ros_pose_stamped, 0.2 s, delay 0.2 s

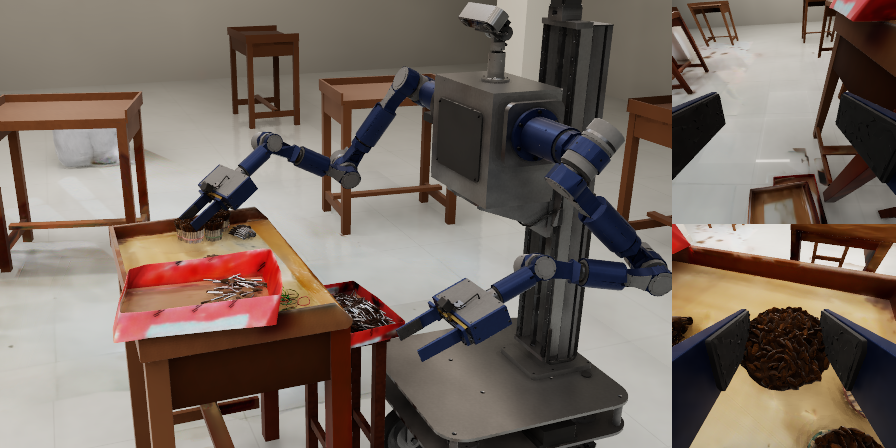R 691 -277 82, 80 26 -54, 31 -95 -1, 51. L 386 408 28, 93 2 -37, 0 -100 -4, 86. Camera 984 1616 759, -32 -88 -34, -94 34 0
right_pose: {position: {x: 0.6912, y: -0.2771, z: 0.0822}, orientation: {x: -0.866, y: -0.134, z: -0.475, w: 0.077}}
right_gripper: {position: 0.0513}
left_pose: {position: {x: 0.3861, y: 0.4077, z: 0.0278}, orientation: {x: -0.827, y: 0.010, z: -0.561, w: 0.018}}
left_gripper: {position: 0.0860}

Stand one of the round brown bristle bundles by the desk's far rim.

right_pose: {position: {x: 0.6956, y: -0.2727, z: 0.0851}, orientation: {x: -0.868, y: -0.129, z: -0.474, w: 0.073}}
right_gripper: {position: 0.0108}
left_pose: {position: {x: 0.3861, y: 0.4077, z: 0.0281}, orientation: {x: -0.828, y: 0.011, z: -0.561, w: 0.018}}
